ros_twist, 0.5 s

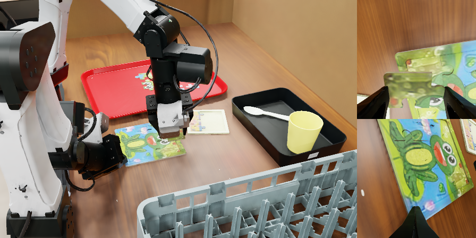R 155 0 18, 64 46 -62, 77 -30 57, 0. L 279 25 54, 8 -6 -100, -98 16 -8, 54. Camera 101 -631 570, 23 78 -58, 96 -28 0

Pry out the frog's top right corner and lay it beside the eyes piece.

right_twist: {linear: {x: 0.000, y: 0.000, z: -0.001}, angular: {x: -0.01, y: 0.00, z: 0.00}}
right_gripper: {position: 0.000}
left_twist: {linear: {x: 0.002, y: 0.003, z: 0.002}, angular: {x: 0.00, y: -0.01, z: 0.00}}
left_gripper: {position: 0.048}
